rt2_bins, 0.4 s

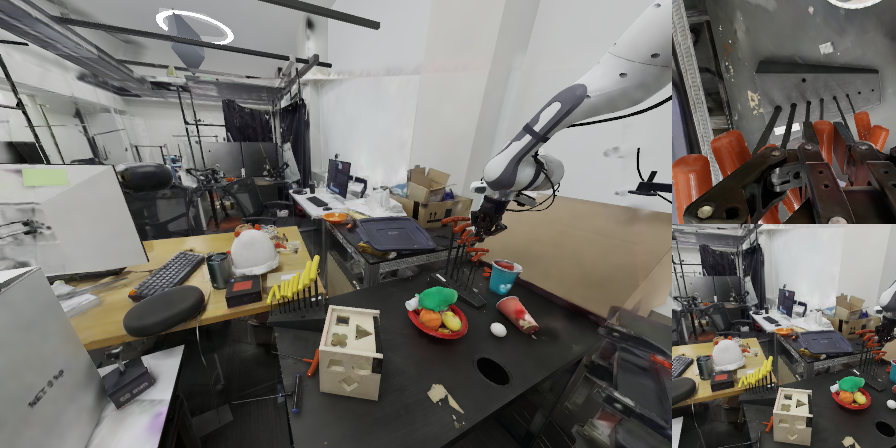R 527 -352 242, 14 -7 -99, -88 45 -16, 15. Camera 325 529 564, 71 -61 -35, -65 -76 1

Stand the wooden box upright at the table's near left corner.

0 128 128 128 128 128 128 167
